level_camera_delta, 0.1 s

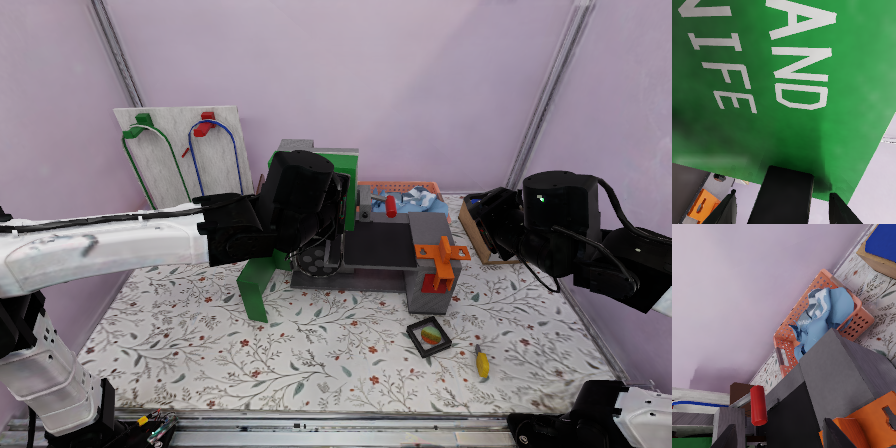R 250 352 458, -18 31 93, 56 81 -17, 50. L 7 324 477, 41 26 87, 10 -97 24, 57. Camera 647, -1 64 77, 100 1 0

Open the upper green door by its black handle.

R500500500500500500499 L498502501500499501493
